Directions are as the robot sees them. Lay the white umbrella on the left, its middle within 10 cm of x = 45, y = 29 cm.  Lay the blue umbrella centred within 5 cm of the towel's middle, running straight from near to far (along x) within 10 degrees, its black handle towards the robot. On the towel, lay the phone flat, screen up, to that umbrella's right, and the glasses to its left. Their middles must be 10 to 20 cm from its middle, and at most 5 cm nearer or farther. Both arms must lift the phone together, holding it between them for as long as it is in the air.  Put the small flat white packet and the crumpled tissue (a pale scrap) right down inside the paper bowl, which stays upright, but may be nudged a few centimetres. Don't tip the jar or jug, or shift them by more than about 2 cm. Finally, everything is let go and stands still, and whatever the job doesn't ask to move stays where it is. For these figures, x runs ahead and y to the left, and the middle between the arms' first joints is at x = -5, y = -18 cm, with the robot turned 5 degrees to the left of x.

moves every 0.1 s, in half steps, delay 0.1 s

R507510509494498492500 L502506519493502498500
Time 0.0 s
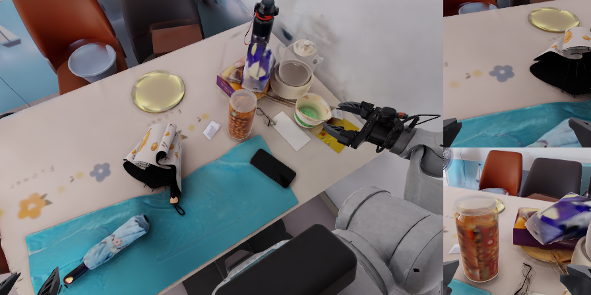C565 R581631338427529562565500576079e610637228 L403630238491555583599498512079e469627147

R516518518489494486500 L504512538488506494500
R533536535478488472500 L517524568479510493500
R546550550468484459500e609408585 L526534586473512491500
R553556558465480451500e608384606 L553538591475516491500e404438504
R557564560464478447500 L568542584479514493500e415400492
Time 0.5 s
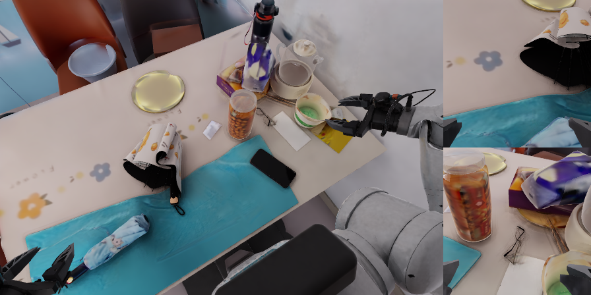C565 R589640347432556548558499581079e624625241 L406635253499568574600493507079e453621149

R558562561466478446500 L582558570477510493500
R558560561467480445500 L591560569479510493500
R556560563470480445500 L595558570481512495500
R556560563473478445500 L595556573481512495500
R560562565480470448500 L600550570484512495500e399418591
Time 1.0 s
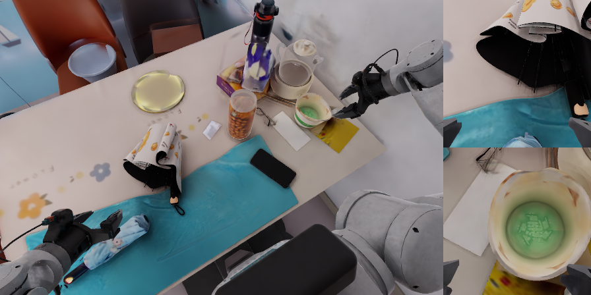C565 R605655363464592517541499591079e634599274 L427648274508579561599488502079e431603156

R563564565482464451500 L601550561485512497500e405394612
R566564565487460457500 L607552536483510498500
R565562564492454463500 L607548521486508498500
R553548545495466474500 L585536508490508497500
R536534527497480482500 L558526500493506498500e483460566
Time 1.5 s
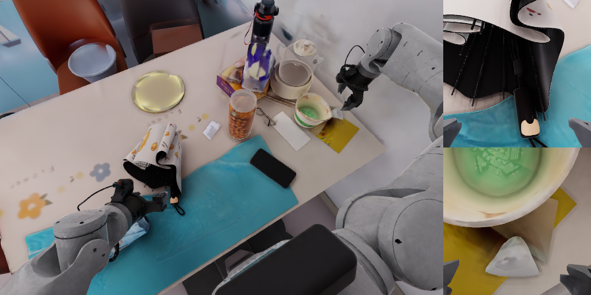C565 R620670380498600501506499600079e620584303 L452659287514584552599485497079e412584182

R519518511498490491500 L528512501e493474536
R506508501 L508504497
hold
hold
hold
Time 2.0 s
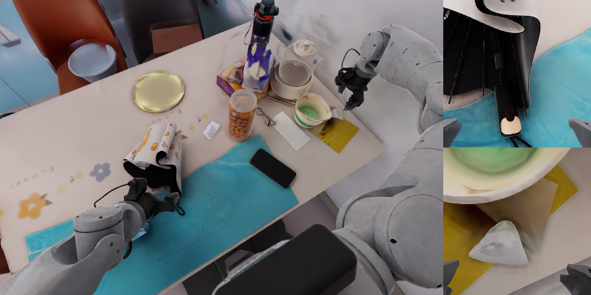C565 R623674383503600500499500600079e615584308 L457661287516585550599484495079e410580190

hold
R501512494500490500500 L504510512510500500500
R504522489500482503500 L507520522520498500500
R512544476498466504500 L514542537533496497500
R515560468498454504500 L518556552546496494500
R513560467497464502500 L520570548536498495493
R512550476497474500500e492496509 L517572548528498496493e492520617
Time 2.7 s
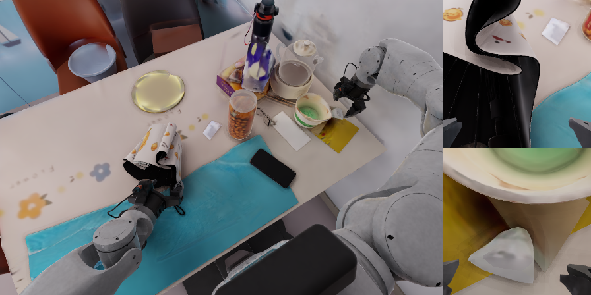C565 R625683379500600501472499596079e616586307 L459668299515565574599485493078e409584196

R507540487497486500500e482492516 L514560550516500498482e500512621
R505526496 L510558545503500500485
R503524500 L508544549501500502480
R502524496 L510538548500500500486
R502518496 L505528536500500500488e520494571
